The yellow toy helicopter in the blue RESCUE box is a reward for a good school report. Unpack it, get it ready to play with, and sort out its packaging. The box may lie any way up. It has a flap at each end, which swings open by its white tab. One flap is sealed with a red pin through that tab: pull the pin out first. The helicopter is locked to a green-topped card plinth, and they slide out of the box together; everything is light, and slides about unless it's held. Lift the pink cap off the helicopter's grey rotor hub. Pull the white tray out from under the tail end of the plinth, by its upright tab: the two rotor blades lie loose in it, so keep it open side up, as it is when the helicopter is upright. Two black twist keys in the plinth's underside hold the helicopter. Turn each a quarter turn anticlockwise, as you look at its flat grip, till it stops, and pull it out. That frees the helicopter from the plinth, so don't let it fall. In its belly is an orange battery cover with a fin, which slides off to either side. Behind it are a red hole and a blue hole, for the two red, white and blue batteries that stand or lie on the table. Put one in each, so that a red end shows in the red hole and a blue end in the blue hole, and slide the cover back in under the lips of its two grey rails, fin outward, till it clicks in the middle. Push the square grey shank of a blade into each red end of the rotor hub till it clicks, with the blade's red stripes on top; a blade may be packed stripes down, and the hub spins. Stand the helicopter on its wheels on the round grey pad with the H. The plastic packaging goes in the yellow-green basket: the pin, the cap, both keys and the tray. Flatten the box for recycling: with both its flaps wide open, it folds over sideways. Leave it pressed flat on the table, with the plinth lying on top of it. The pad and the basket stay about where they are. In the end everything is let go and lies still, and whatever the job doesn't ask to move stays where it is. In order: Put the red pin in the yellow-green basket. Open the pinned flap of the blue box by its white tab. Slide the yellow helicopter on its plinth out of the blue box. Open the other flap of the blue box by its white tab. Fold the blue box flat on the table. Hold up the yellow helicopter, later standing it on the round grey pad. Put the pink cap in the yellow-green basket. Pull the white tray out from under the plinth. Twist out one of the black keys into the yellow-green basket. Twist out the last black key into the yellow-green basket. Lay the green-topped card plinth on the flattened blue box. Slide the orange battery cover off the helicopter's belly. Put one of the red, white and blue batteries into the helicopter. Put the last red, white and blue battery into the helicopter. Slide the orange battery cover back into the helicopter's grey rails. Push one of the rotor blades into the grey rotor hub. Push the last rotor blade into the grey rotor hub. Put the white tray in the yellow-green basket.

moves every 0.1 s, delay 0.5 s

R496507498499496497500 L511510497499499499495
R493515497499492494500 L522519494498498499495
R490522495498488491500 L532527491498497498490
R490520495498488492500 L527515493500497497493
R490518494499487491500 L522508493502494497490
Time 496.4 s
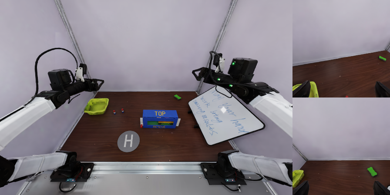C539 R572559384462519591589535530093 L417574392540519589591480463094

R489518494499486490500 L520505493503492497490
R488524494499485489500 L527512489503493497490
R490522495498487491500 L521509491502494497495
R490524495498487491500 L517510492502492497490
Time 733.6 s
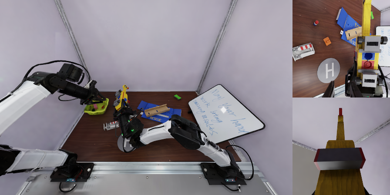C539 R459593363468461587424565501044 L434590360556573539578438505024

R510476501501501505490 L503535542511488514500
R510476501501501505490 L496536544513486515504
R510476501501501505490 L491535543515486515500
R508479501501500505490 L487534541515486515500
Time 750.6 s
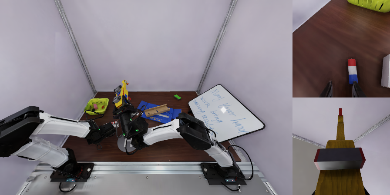C539 R463582356468457584420561501044 L405653346449566556577506563030

L504492506506499497500
L503495504504499498500
L502497502
L502499501
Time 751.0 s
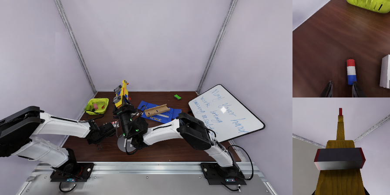C539 R463582356468457584420561501044 L405653347450565557577505563030

hold
hold
L501504502
L502509503
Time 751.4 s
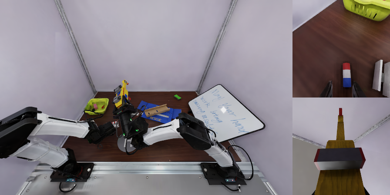C539 R463582356468457584420561501044 L406651349451563560577498564030

L502513503
L501517503
L499518502498499501500
L498519502
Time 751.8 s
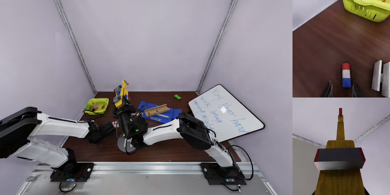C539 R463582356468457584420561501044 L406651349451562561576497564030

L496515500
L496511499
L495507498
L494506497
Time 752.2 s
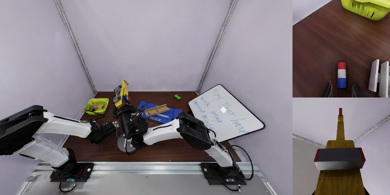C539 R463582356468457584420561501044 L407653350451562561576496564030

L493506496497499502500
L492506496497499502500
L493506496497499502471
L495504497498500501471
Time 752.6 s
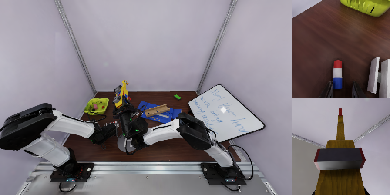C539 R463582356468457584420561501044 L409657351452562562576495564030

L499502498498501501484
L500502498498501500488
L500502498498501500488
L500502498499501500488
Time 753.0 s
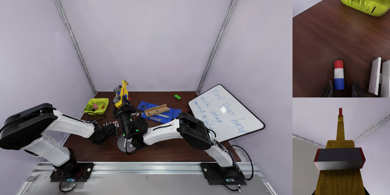C539 R463582356468457584420561501044 L408657351451562561576496565024

L500502498
L500502498
L500490498
L501478499
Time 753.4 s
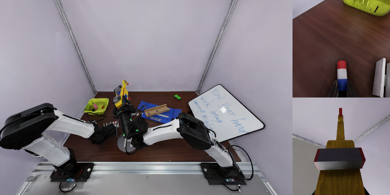C539 R463582356468457584420561501044 L407658351450562561576497565013

L501469502497499495490
L502462507497498492490
L504463514495496486490
L504466516492496482490
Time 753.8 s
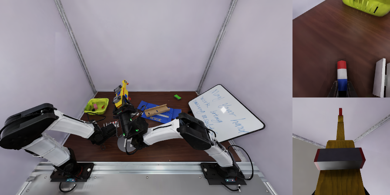C539 R463582356468457584420561501044 L407658351450562561576497565013

R499503502 L505470517490496479490
R499505504500501501490 L507471517489497476490
R497513511500502502490 L511471516489498474490
R496520518500503502490 L514470515489499473490
